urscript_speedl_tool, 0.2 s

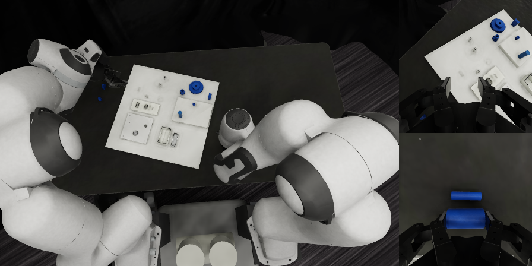R 101 1065 268, 0 100 -1, -23 -1 -97, 57. L -310 954 516, 48 85 20, 61 -17 -78, 46. Camera 1091, -1 95 30, 100 1 0

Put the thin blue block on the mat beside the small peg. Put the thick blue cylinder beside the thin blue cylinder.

speedl(in_tool([0.000, 0.002, 0.000, 0.00, 0.00, 0.00]), a=5) # right
rq_move(204) # right
speedl(in_tool([0.000, 0.000, 0.000, 0.00, 0.00, 0.00]), a=5) # left
rq_move(118) # left
